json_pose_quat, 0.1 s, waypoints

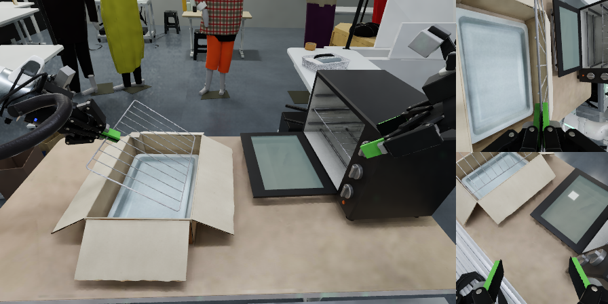R 282 -251 324, 46 48 -74, 72 -69 0, 87. L 434 264 232, 23 -75 -62, -1 -64 77, 4. Camera -67 24 568, 79 -5 -61, -4 -100 3
{"right": {"position": [0.282, -0.251, 0.324], "rotation": [0.142, -0.859, -0.364, -0.330], "gripper": 0.087}, "left": {"position": [0.434, 0.264, 0.232], "rotation": [0.424, 0.898, 0.043, 0.108], "gripper": 0.004}}

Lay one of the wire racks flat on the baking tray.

{"right": {"position": [0.283, -0.251, 0.324], "rotation": [0.140, -0.859, -0.364, -0.330]}, "left": {"position": [0.439, 0.263, 0.147], "rotation": [0.423, 0.899, 0.043, 0.110], "gripper": 0.000}}
